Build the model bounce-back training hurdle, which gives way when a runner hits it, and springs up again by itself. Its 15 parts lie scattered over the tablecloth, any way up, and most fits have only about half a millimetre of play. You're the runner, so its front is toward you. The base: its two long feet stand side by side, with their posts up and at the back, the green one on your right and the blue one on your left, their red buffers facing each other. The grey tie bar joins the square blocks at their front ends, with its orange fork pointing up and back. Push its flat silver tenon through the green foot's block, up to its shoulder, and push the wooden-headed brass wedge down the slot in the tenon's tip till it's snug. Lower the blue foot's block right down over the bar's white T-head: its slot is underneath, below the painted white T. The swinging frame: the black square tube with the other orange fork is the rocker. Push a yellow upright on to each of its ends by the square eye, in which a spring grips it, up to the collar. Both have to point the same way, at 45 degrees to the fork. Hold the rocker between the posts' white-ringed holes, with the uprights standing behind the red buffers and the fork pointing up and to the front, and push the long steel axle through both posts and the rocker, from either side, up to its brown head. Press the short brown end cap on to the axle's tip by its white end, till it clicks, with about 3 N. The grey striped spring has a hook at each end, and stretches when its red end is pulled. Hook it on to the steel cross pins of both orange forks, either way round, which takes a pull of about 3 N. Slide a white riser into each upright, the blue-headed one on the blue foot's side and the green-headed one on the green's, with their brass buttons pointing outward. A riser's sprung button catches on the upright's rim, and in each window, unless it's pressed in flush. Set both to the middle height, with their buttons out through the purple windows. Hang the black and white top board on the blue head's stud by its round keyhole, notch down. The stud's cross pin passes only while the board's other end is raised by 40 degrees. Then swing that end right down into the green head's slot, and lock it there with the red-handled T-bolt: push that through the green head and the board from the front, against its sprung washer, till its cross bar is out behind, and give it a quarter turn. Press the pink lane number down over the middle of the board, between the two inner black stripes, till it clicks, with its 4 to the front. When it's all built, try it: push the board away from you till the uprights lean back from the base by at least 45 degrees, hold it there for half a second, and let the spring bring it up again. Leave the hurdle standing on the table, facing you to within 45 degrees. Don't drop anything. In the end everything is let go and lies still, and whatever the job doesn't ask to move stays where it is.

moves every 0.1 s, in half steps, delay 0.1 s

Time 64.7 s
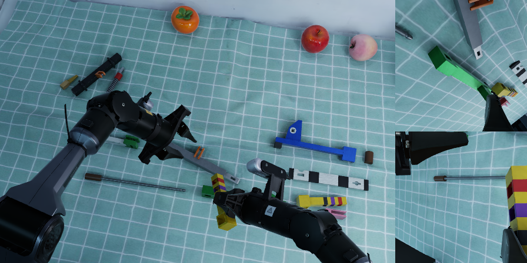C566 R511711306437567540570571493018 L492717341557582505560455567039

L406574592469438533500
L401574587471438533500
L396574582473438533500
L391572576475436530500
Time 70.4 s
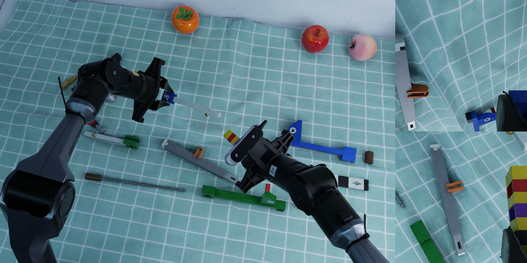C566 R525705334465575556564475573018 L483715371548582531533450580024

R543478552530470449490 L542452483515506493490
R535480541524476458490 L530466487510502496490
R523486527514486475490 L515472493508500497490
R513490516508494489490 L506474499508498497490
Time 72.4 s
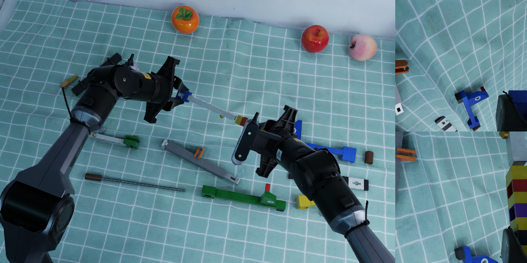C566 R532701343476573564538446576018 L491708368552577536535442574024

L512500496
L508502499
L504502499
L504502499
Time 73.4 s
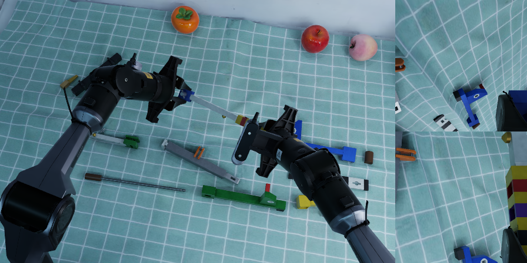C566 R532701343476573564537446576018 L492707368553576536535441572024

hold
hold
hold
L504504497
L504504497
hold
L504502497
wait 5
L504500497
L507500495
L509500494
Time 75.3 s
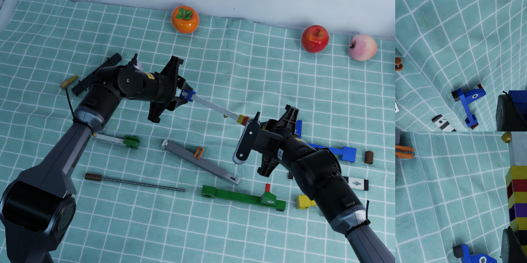C566 R533701343477573564537446575018 L493707368553576537535441573024

L507500491
L505500493
L505500493
L505500493
L505500493
L505500493
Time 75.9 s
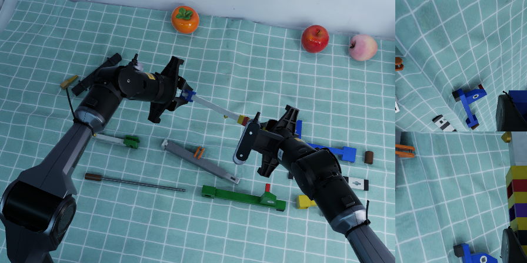C566 R533701343477574564537446576018 L493707368553576537535441573024

L503498495
L503498495
L503498495
L500498500
L495500505
L491500510
L491500510
L491500510
L491500510
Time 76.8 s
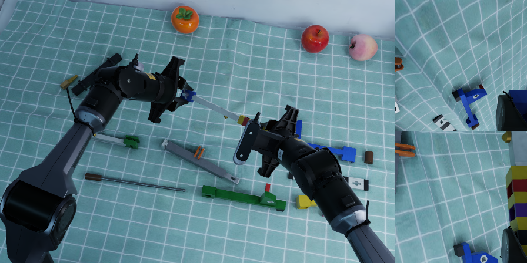C566 R533701343477574564537446576018 L493707368553576537535441573023

L491500510
L491500510
L491500510
L491500508
R506504499 L489498508
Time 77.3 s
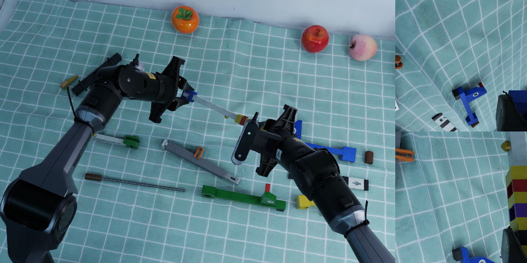C566 R531700343476573564537445575018 L494707368554576535535441573023

R512504498 L487502508
R510504498 L487502508
R508504499 L489502508
R508504499 L491502506
R508504499 L491502506
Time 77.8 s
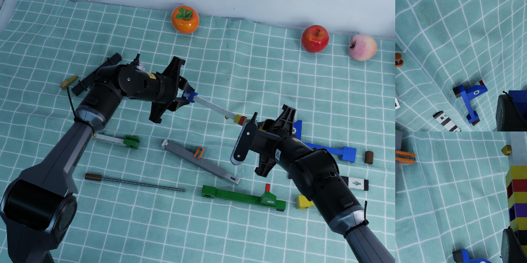C566 R531700343476572564537445575018 L494707367555576535535441573023

R508504499 L493500505
R506504499 L496502503
R506502499
R504502497
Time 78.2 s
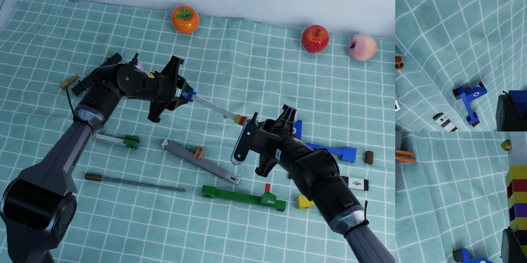C566 R531700343476573564537446575018 L493708368554576535535441573023

R504502499
hold
hold
hold
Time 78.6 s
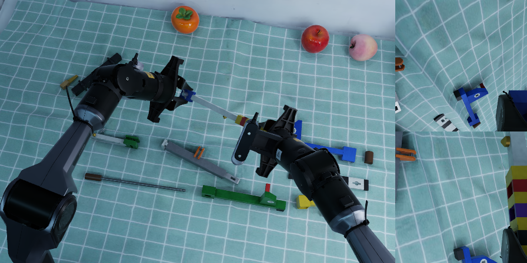C566 R532701343476573564537446576018 L493708368554577535536441573023

hold
L504496497
L507494493
L507494493
L503494495
L505494495
L505494495
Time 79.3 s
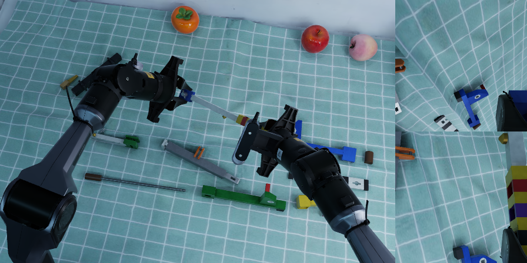C566 R532701343476573564537446576018 L493708368553577536536442573023

L505494495
L505494495
L505494495
L503494495
L504494497
L504496497
L504496497
L504498497
L504498497
L504498499
L504498499
L504498499
hold
hold
hold
hold
hold
hold
L502500500
L502504500
L502504500
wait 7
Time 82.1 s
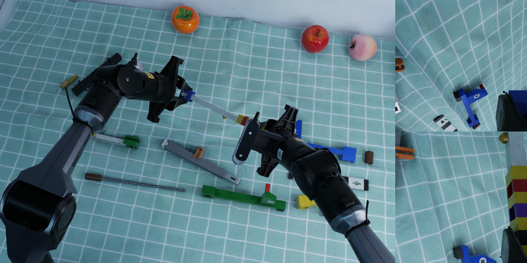C566 R532701343477573564537446575018 L493707368553577536536441572023

L504502497
L508502497
L506502497
L506502497
L503504495
L503502495
L503504495
L503504495
L503502495
L504502497
L504502497
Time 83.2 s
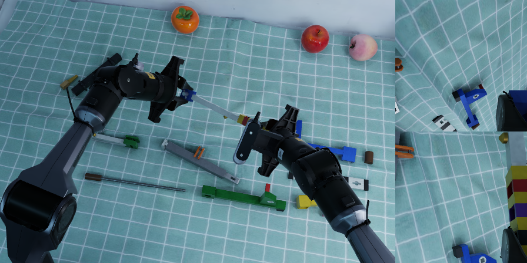C566 R533701343477573564537446575018 L493707368553576537535441572023

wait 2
L498500502
L495500507
L493498507
L493498507
L493498507
L493498507
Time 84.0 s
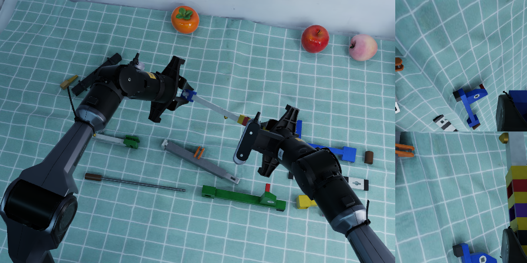C566 R533701343477574564537446576018 L494708368553577536536441573023

L493498507
L493498505
L493498505
L493498505
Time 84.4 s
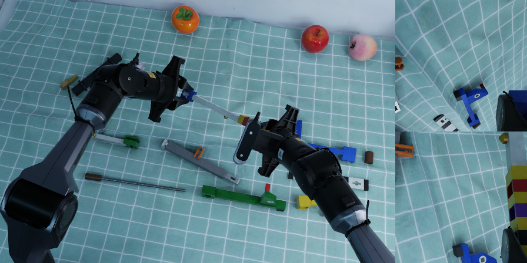C566 R533701343477573564537446575018 L494708368553577535536442573023

L495498505
L497498505
L497500505
L496500503
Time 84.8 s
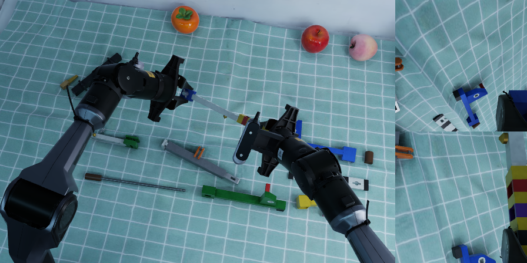C566 R532701343477573564537446575018 L493707368554577535536441573023

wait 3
L497500505502498498490
L495500505503498495490
L498500502503498495490
R506502499 L500500500
R506502499 L496498503
R506502499 L495496505
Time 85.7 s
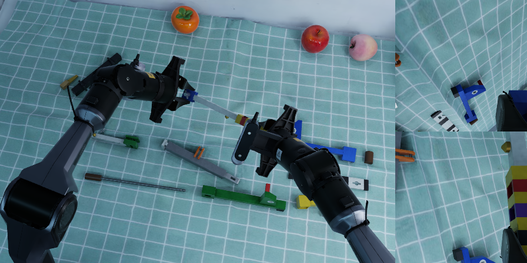C566 R532700343476573564537446575018 L494708368556575535534441573024

R506502501 L495496505
R504502499 L495496505
L493496505
L495496505
L495498505
L494498503
L494498503
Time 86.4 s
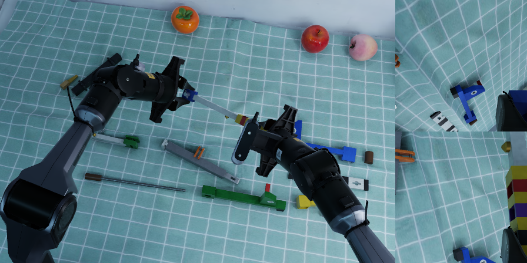C566 R532700343476573564537446575018 L494708368556575536534440573024

L496498503
L496500503
hold
L496498503
L494498501
L496498501
L496498501
L496498501
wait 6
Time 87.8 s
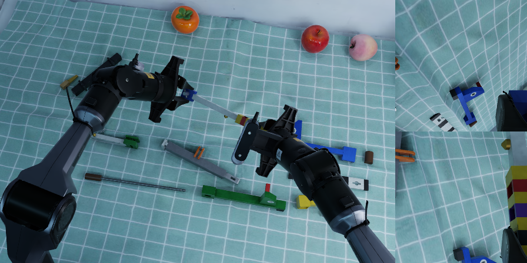C566 R532700343476573564538446575018 L494707368555575537534440572024

hold
hold
L504498497
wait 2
L505498495
L509498490
L511498490
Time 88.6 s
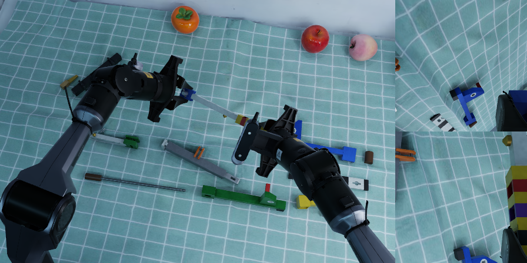C566 R532701343476573564537446575018 L493707369555575537534440572024

L511498490
L511498490
L511500490
L513502490
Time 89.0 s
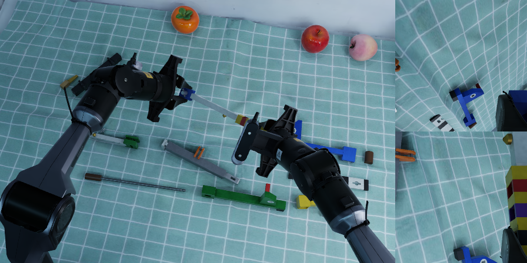C566 R532700343476573564537446575018 L493707368554575538534439572024

L513502490
L513502490
L513502490
L511500492
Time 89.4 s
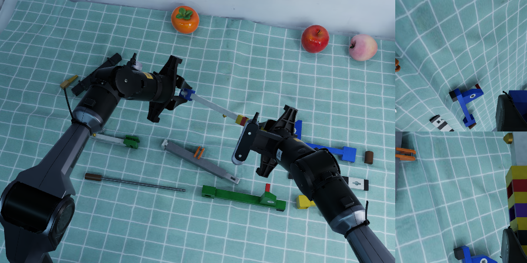C566 R532701343476573564537446576018 L493707368554575538534439572024

L509500492
L509500492
L507500493
L507500495
L505500495
L505500495
L505500495
L505500495
L500502498
L494502501
L492502503
L492502503
L492502503
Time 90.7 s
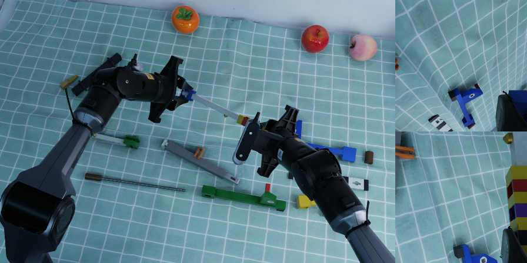C566 R532701343477573564537446575018 L493707368554575538533439572024

L492502503
L492502503
L494502503
L494504501
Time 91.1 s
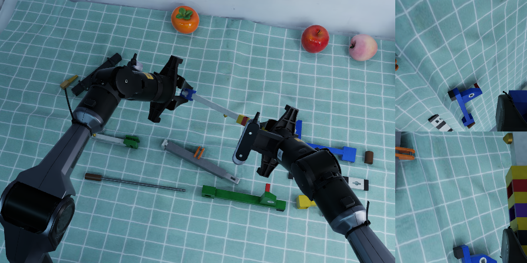C566 R532700343476573564537446575018 L493707368555574538533439572024

L494504501
L496504501
L496502501
L496502501
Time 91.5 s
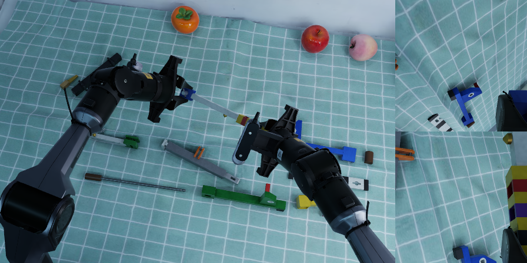C566 R532700343476573564537446575018 L493707368555574538533439572024

L496502501
hold
hold
L496502499
L495502497
L495502497
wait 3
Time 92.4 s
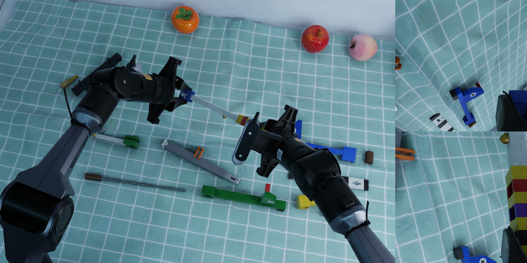C566 R532700343476573564537446575018 L493707368555575537533439572024

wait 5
L504500499
L506500499
L510498496
L511498494
L511498494
L511498494
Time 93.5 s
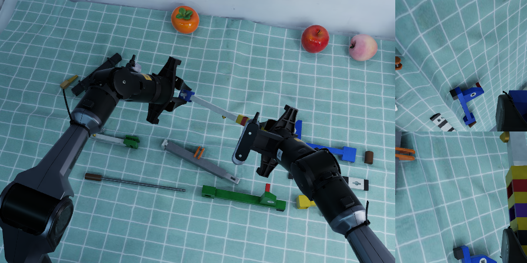C566 R532701343476573564537446575018 L492707368555575538533439572024

L511500494
L511500494
L511500494
L511498494
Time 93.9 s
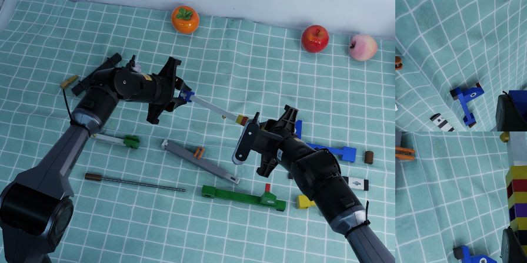C566 R532701343476573564537446575018 L492707367554575538533440572024

L509498494
L508498497
L508498497
L506498497
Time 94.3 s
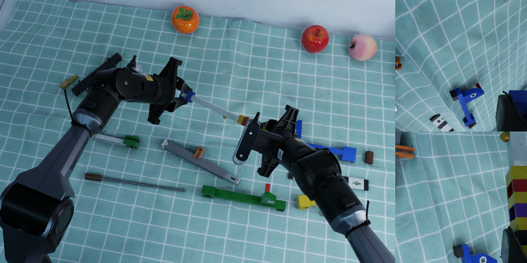C566 R533701343477573564537446575018 L493707367554575538533439572024

L506498497
L506498497
L502502502
L497506505
L495508507
L495508507
L495508505
L495508505
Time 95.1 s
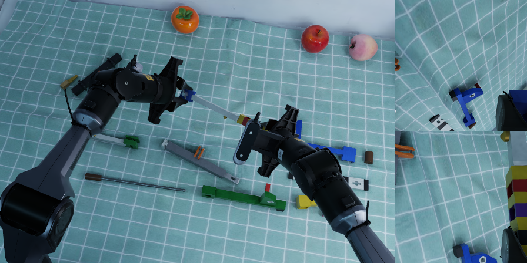C566 R533701343477573564537446575018 L493707368554574539534438571024

L495508505
L495508505
L495508505
L495508505
L494506503
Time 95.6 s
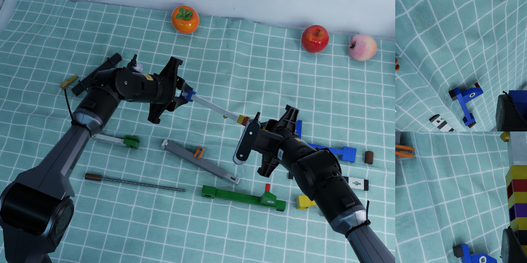C566 R533701343477573564537446575018 L493707368555574538534438571024

L494506503
L494504503
L496504503
L496504503
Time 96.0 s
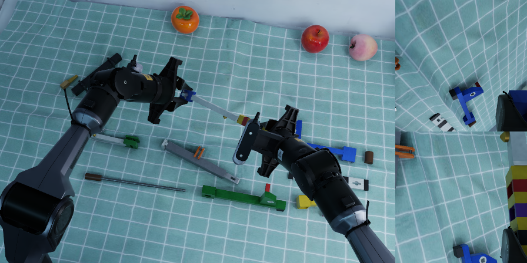C566 R532701343477573564537446576018 L493707368555574538533439572024

L496502503
L496502503
L498502502
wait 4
L500502502
L503502504
L503502504
hold
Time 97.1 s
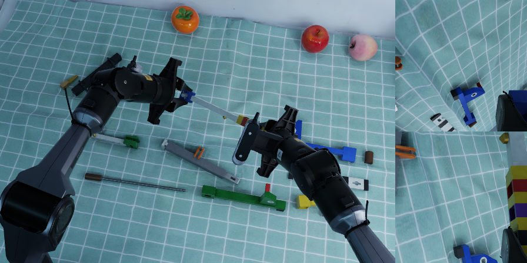C566 R532701343477573564537446576018 L493708368555575537533440573024

R504500501
R506500501
R506500501
R504500501
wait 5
L496500501
L496498499
L496498499
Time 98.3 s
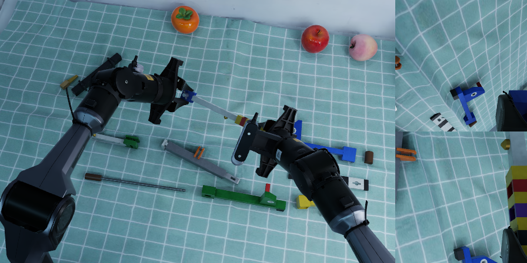C566 R532701343476573564537446576018 L494708368555575537533440573024

L496498499
L496498499
L496498499
L496498499
L496498499
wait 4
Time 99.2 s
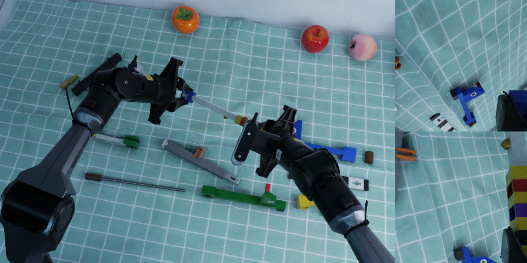C566 R531701343476573564537446576018 L493708368555575537533439572024

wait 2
L503500493
L506498489
L507498491
L505500493
L507500493
L507500493
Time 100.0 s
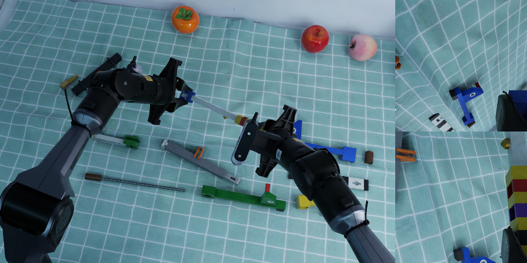C566 R531701343476573564537446576018 L493708368555574538532439572024

L507500493
L507500493
L505500495
L505500495
L505500495
L504498497
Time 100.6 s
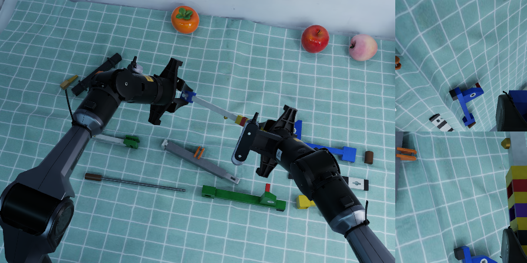C566 R532701343476573564537446576018 L493708367555574538532439572024

L504498497
L504498497
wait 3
L498498502
L493498507
L493498507
L493498505
L495498505
L493500505
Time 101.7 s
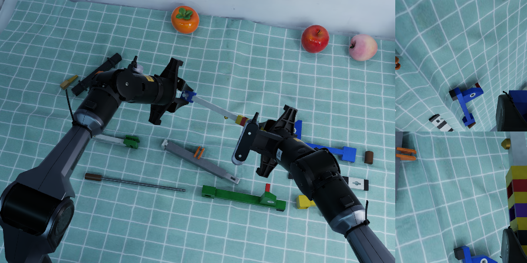C566 R532701343476573564537446576018 L493708368555574538533439572024

L493500505
L493500505
L495500505
L497500505
L496502503
L496500503
